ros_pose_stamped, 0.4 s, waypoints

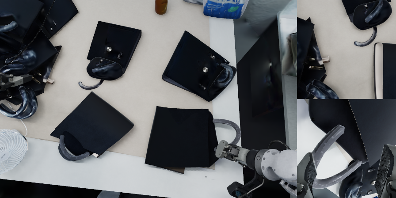R 311 -249 158, 15 41 -90, 23 87 43, 66. L 460 434 343, 75 -33 -57, -41 -91 -1, 121. Camera 240 8 909, 29 4 -96, 14 -99 0
right_pose: {position: {x: 0.3109, y: -0.2495, z: 0.1582}, orientation: {x: 0.131, y: 0.966, z: 0.217, w: 0.049}}
right_gripper: {position: 0.0664}
left_pose: {position: {x: 0.4600, y: 0.4341, z: 0.3429}, orientation: {x: 0.864, y: -0.191, z: 0.456, w: 0.092}}
left_gripper: {position: 0.1206}

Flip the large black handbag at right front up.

right_pose: {position: {x: 0.2583, y: -0.2176, z: 0.1395}, orientation: {x: 0.204, y: 0.883, z: 0.402, w: 0.132}}
right_gripper: {position: 0.0723}
